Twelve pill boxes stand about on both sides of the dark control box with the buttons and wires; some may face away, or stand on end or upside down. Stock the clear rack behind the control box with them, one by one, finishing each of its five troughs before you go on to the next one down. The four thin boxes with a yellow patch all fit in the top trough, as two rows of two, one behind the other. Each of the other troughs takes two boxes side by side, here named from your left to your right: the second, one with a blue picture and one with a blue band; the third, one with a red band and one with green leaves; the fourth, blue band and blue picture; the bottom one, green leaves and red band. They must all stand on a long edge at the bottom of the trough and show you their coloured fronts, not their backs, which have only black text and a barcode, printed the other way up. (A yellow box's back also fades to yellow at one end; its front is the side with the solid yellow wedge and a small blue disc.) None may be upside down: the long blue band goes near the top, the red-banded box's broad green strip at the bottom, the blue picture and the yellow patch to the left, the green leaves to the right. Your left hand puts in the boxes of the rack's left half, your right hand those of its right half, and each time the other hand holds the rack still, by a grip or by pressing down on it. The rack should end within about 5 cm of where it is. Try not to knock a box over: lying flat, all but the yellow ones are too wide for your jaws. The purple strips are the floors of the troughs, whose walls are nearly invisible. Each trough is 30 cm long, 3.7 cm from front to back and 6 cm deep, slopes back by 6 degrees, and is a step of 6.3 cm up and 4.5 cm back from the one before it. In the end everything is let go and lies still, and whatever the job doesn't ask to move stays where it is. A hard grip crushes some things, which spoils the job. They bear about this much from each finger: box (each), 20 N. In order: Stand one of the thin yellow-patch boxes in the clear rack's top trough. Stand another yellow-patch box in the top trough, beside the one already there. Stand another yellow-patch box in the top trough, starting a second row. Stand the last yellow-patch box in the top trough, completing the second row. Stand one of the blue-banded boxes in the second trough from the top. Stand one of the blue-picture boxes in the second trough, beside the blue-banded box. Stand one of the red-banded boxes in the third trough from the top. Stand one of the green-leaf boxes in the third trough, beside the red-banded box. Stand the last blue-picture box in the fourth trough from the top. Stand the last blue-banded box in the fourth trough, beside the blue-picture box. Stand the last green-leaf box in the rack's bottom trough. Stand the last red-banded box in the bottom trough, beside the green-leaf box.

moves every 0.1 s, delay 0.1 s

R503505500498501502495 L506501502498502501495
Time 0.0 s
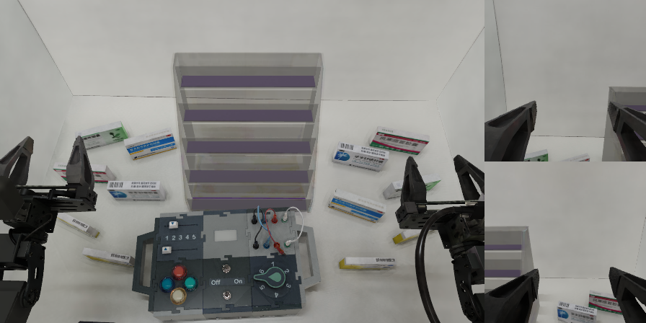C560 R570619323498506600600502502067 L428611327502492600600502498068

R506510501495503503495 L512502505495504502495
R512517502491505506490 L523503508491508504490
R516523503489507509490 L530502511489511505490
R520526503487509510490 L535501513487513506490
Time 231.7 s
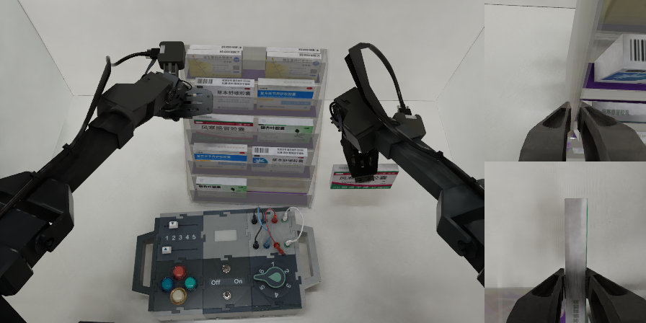C560 R559668344534594494496495400016 L465659376503588548600499495004

R454497491504498503500 L500504497
R454499493505498503500 L500504497
R453501496506498503500 L500504497
R452503499506498503500 L500504497
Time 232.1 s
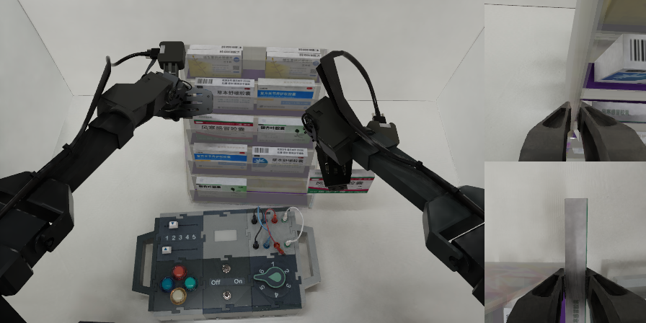C560 R546668341532595498496499400016 L465659376503588548600499495004

R452507502507498503500 L500504498
R454507504507499503500 L500504497
R466505504505499502500 L500505497
R470504505505499502500 L500505497
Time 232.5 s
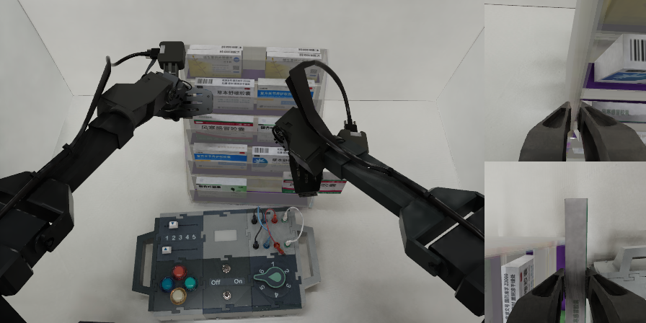C560 R533670341530595505496506400016 L465659376503588548600499495004

R472504505506499502500 L500504497
R472505504506499502500 L500504497
R474503503505498502500 L500504497
R478503503505498502500 L500504497
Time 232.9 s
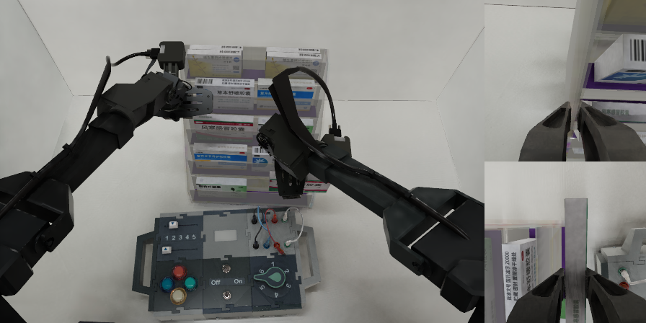C560 R526673342529595510495511401016 L465659376503588548600499495004

R481503503505499502500 L500504497
R483503503504499501500 L500504497
R484503502503499501500 L500504497
R484502502504498501500 L500504497
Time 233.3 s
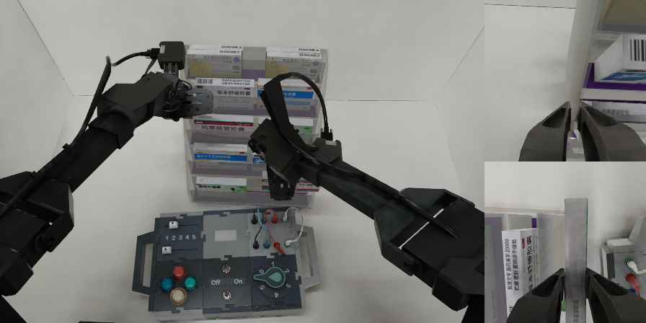C560 R523674343528595513494515401016 L465659376503588548600499495004

R483502503504498502500 L500504497
R483501503504498502500 L500504497
R487500502503498501500 L500504497
R488499501502498501500 L500504497
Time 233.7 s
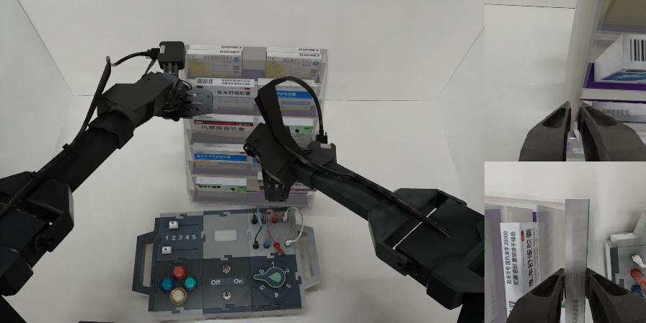C560 R521676344528595516494518402016 L465659376503588548600499495004

R490498501 L500504497
R490497501 L500504497
R490497501 L500504497
R490497501 L500504497
R492499500 L500504497
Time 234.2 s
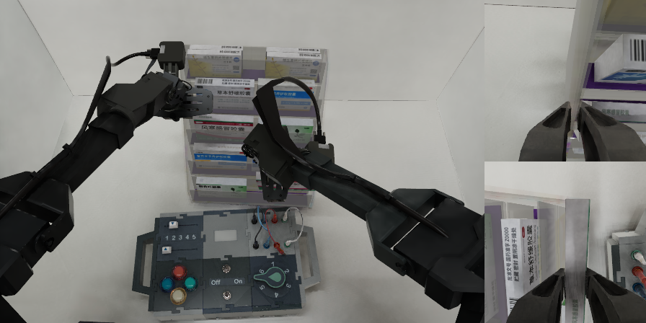C560 R519676344527595517495519402016 L465659376503588548600499495004

R496499500 L500504497
L500504497
L500504497
L500504497
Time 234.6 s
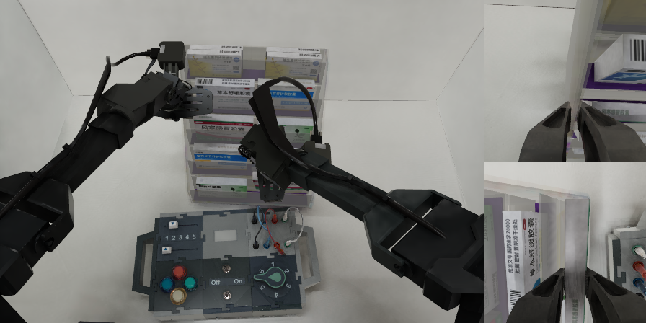C560 R518675344527595518496520402016 L465659376503588548600499495004

R499506501500500502500 L500504497
R498513502499499504500 L500504497
R499520503498499505500 L500504497
R502524502497499504500 L500504497
R506520502497500503500 L500504497
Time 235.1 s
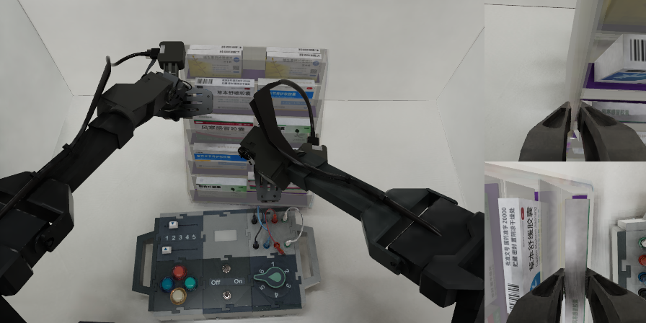C560 R515679346521596519496520402016 L465659376503588548600499495004

R507518500 L500504497
R507516499 L500504497
R507515498 L500504497
R507514498 L500504497
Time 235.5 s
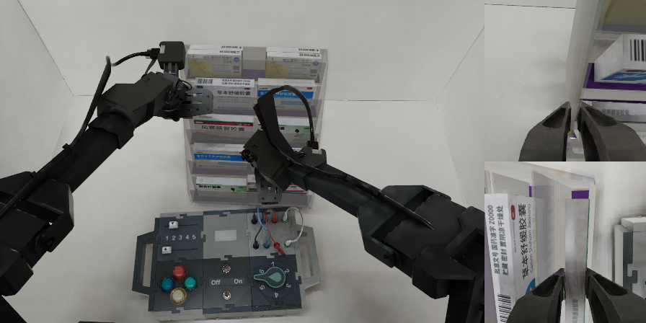C560 R515684346519597518497519402016 L465659376503588548600499495004

R507514497 L500504497
R508513498 L500504497
R508513498 L500504497
R508511498 L500504497
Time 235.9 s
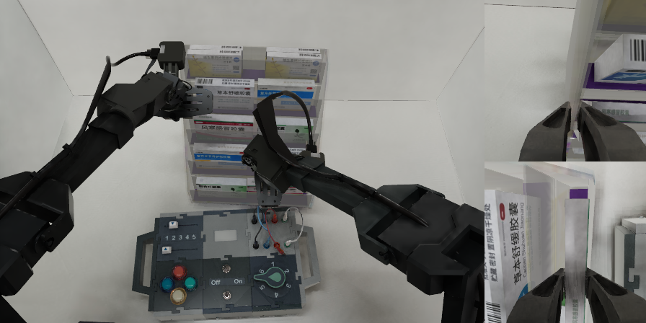C560 R515687346519597518497519402016 L465659376503588548600499495004

R508508498 L500504497
R508505499 L500504497
R508504498 L500504497
R508504498 L500504497
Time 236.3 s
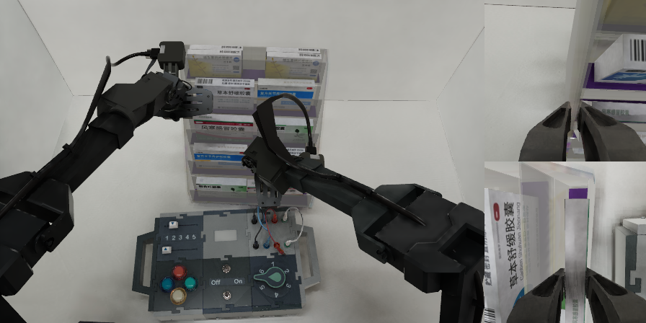C560 R515688346519597518497518402016 L465659376503588548600499495004

R507504499 L500504497
R504502499 L500504497
L500504497
L500504497
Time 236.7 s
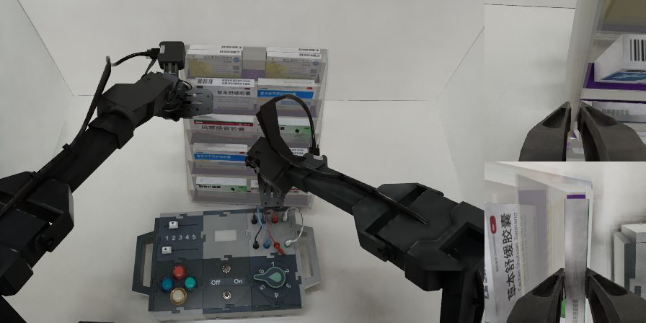C560 R517689346520597517496518402016 L465659376503588548600499495004

L500504497
R499499500500500500514 L500504497
R499499500500500500509 L500504497
R499499500500500500505 L500504497
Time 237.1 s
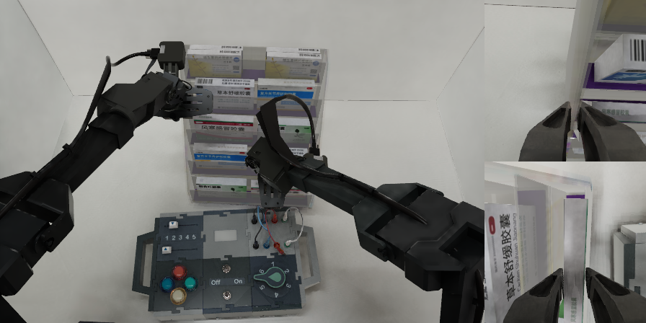C560 R517689346520597516496517402023 L465659376503588548600499495004

L500504497
R498492498 L500504497
R497486497 L500504497
R497477495 L500502497499500500515
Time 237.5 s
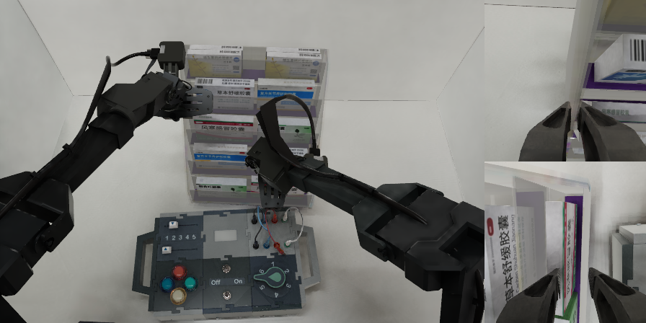C560 R517689345520597516496517402026 L465659376503588548600499495004

R494469494 L500499497499500500515
R493463494501499501520 L500498498499500500511
R494461496500499502520 L500497499
R501460495500499502513 L500488495
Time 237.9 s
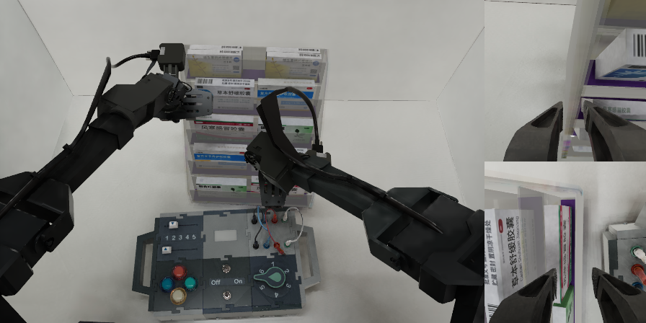C560 R518681343521597514494515401038 L465659375503589546600499495018

R508461493 L499479491
R514467492 L499468485501500500528
R517475490502499501500 L498460481502501500528
R519483489 L492464478502501500517
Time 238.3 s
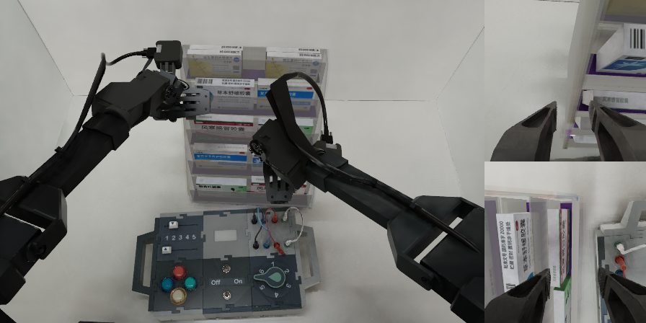C560 R520670340519597514495516401045 L464654372502589545600499496036

R519487487 L485471477
R513492492 L488481484
R510497492 L485484486
R508503491 L482486486
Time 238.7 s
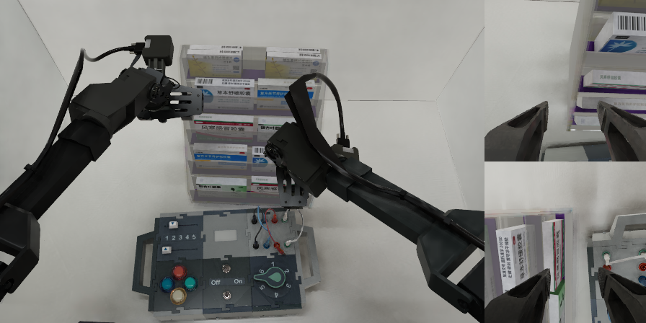C560 R525666335519597515495516401045 L462647365503589546600499494045

R508503491 L481484486
R506502493 L484487489
R504503495501500499500 L488490491
R503503496 L489491492
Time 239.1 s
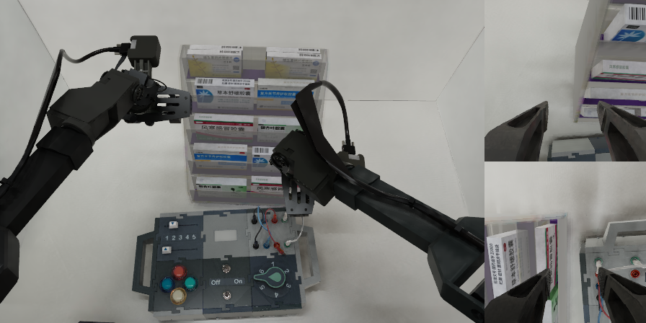C560 R527667333519597515495516401045 L457643362503589546600499495045

R503503496 L490491493
R502503496 L490492493
R501502495 L490493493
R501503495 L491493494
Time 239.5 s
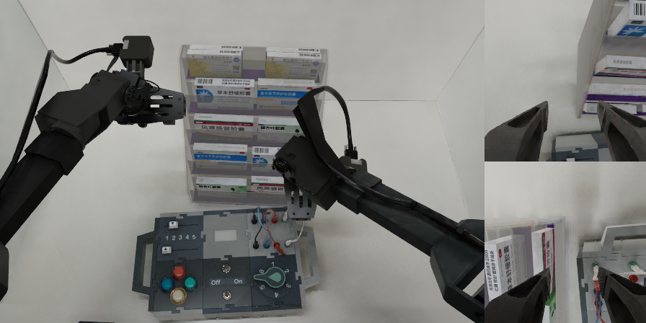C560 R528669331520597515494516402045 L455642359503589546600499495045

R500502496 L491493494
R499501497 L493494496
R498500498 L495496498
R498500498 L496497499
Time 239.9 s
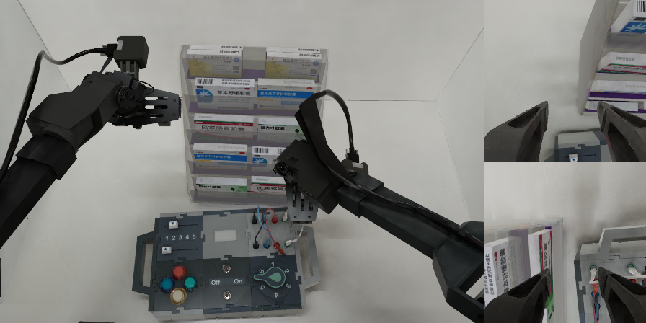C560 R529670330520597515494516402045 L453640358503588547600499495045

R498499499 L496497499
R499499499 L496497499
R499500499 L496497499
L496498499
L498499500
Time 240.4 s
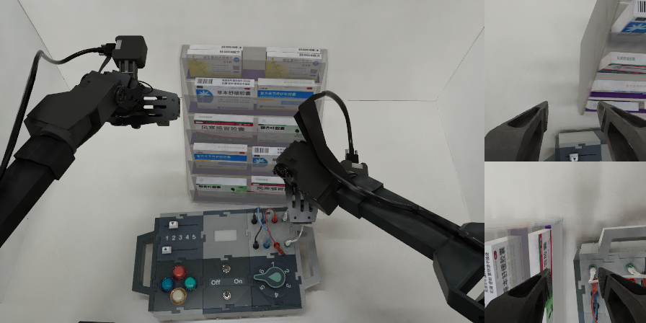C560 R529669330520597516495517402045 L453640358503588547600499495045

hold
hold
hold
hold
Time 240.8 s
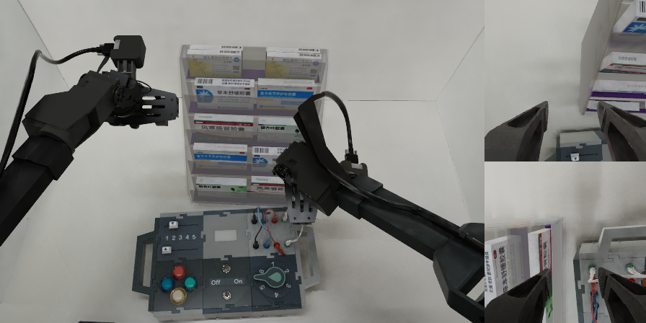C560 R528669330520597516495517402045 L452640358503588547600499495045

hold
hold
hold
hold
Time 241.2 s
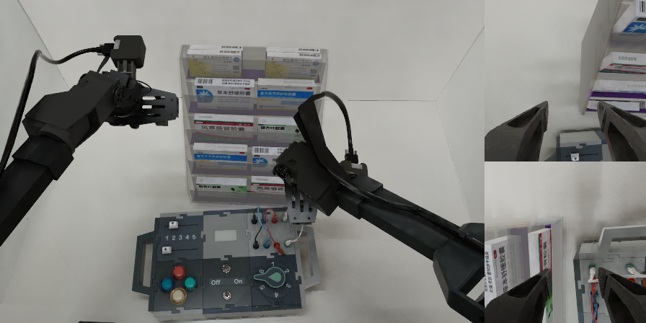C560 R528669330520597516495517402045 L452640358503588547600499495045

hold
hold
hold
hold
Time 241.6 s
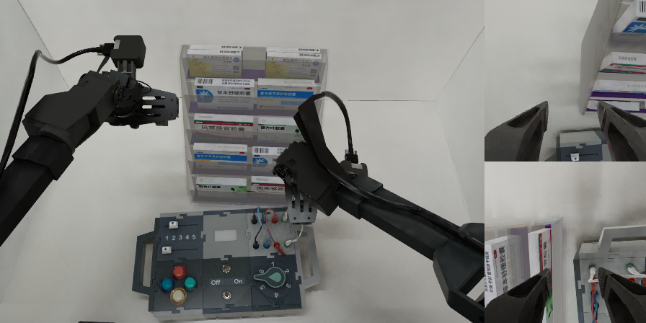C560 R528669330520597516495517402045 L452640358503588547600499495045

hold
hold
hold
hold
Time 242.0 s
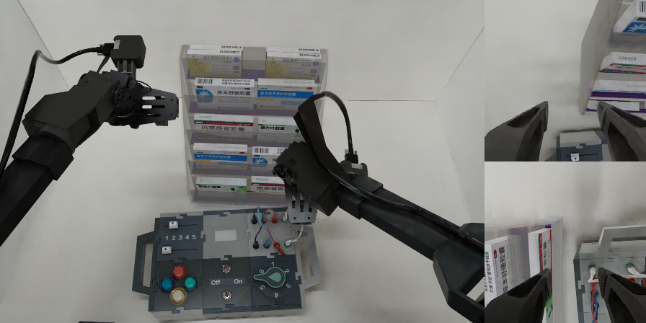C560 R528669330520597516495517402045 L452640358503588547600499495045

done
